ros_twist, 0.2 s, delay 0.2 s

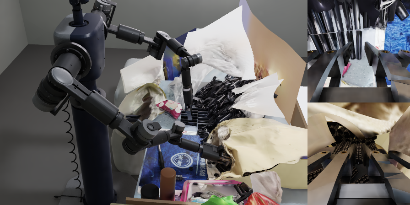R 770 -190 63, 95 1 -31, 1 -100 -1, 12. L 530 155 60, 14 -2 -99, -9 -100 0, 30. Camera 502 -1497 1273, -9 82 -56, 99 11 0

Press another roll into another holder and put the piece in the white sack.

right_twist: {linear: {x: -0.032, y: 0.004, z: 0.000}, angular: {x: -0.05, y: -0.01, z: -0.01}}
right_gripper: {position: 0.037}
left_twist: {linear: {x: 0.001, y: -0.006, z: -0.030}, angular: {x: 0.00, y: 0.00, z: 0.00}}
left_gripper: {position: 0.033}
